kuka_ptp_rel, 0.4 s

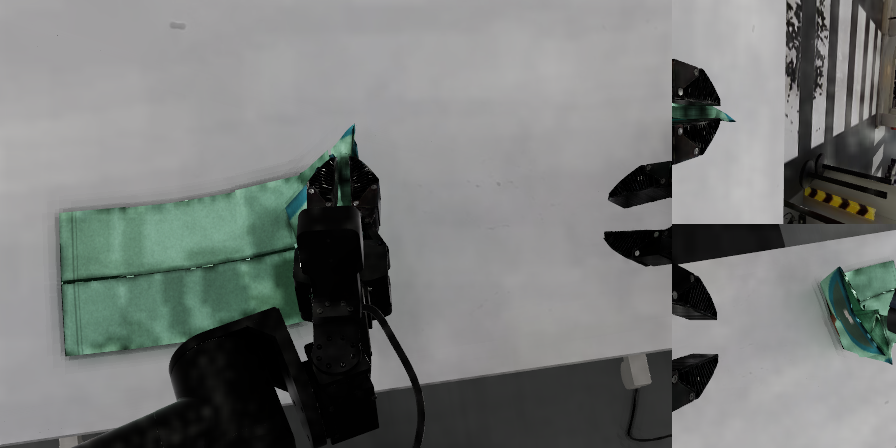R joints -11 -86 39 -111 -39 16 38, 364 -314 166, 21 53 -82, 93 -37 0, 31. L joints -31 25 -77 -110 60 7 70, 446 -53 188, 86 -16 -48, -13 -99 10, 11. Camera 139 8 1161, 26 -4 -96, -17 -99 0

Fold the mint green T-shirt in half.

R: GRIP(32.0)
L: PTP_REL {A1 3.79, A2 12.67, A3 5.88, A4 -10.42, A5 3.85, A6 -3.71, A7 -6.19}
L: GRIP(0.0)
